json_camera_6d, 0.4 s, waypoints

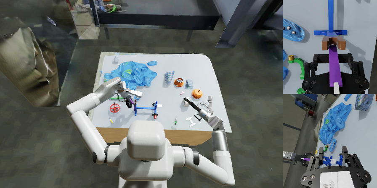R 351 48 1148, -57 -59 57, 51 29 81, 40. L -91 74 1241, 26 51 82, -5 86 -52, 64. Camera 1243, 1 -51 -86
{"right": {"position": [0.351, 0.048, 1.148], "rotation": [0.642, -0.755, -0.134, 0.508, 0.289, 0.812], "gripper": 0.040}, "left": {"position": [-0.091, 0.074, 1.241], "rotation": [0.964, -0.097, -0.247, -0.046, 0.856, -0.515], "gripper": 0.064}}

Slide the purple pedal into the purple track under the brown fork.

{"right": {"position": [0.351, 0.048, 1.148], "rotation": [0.642, -0.755, -0.134, 0.508, 0.289, 0.811], "gripper": 0.040}, "left": {"position": [-0.090, 0.074, 1.244], "rotation": [0.965, -0.093, -0.244, -0.047, 0.856, -0.514], "gripper": 0.051}}
